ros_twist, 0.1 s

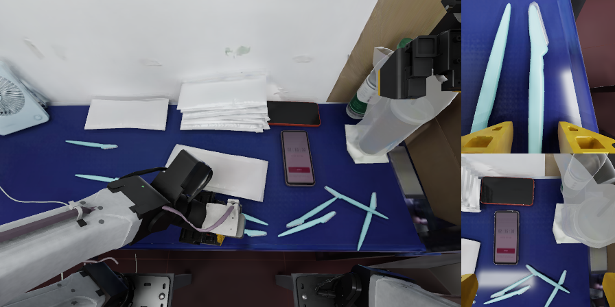R 283 -271 300, 47 1 -88, 2 -100 0, 94. L 135 26 13, -8 -55 -83, -99 15 0, 32. Camera 52 -1 541, 45 1 -89, 0 -100 -1

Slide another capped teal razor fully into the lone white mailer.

right_twist: {linear: {x: 0.000, y: 0.000, z: 0.000}, angular: {x: 0.00, y: 0.00, z: 0.00}}
right_gripper: {position: 0.094}
left_twist: {linear: {x: 0.000, y: 0.000, z: 0.000}, angular: {x: -0.03, y: -0.03, z: -0.02}}
left_gripper: {position: 0.016}
